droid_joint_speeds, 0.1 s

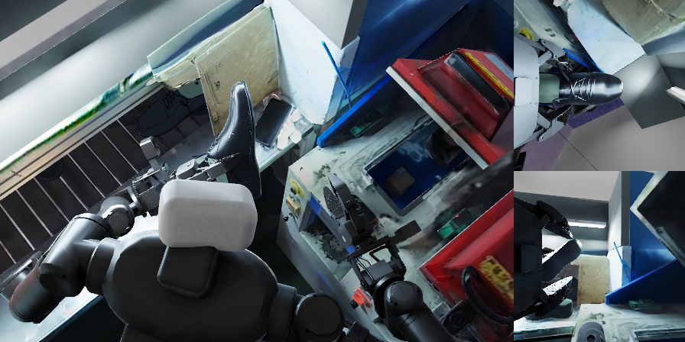R joints 94 -70 -53 -143 -142 -1 31, 351 -190 369, 74 67 3, 4 0 -100, 92. L joints 22 31 -11 -135 79 15 -15, 369 17 367, 62 -75 24, -58 -23 79, 82. Camera -113 -152 1530, 35 10 -93, 26 -96 0

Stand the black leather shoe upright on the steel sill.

[0.00, 0.00, 0.00, 0.00, 0.00, 0.00, 0.00, 0.00, 0.98, -0.24, 0.89, -0.19, -1.03, 0.15, -0.43, 0.55]
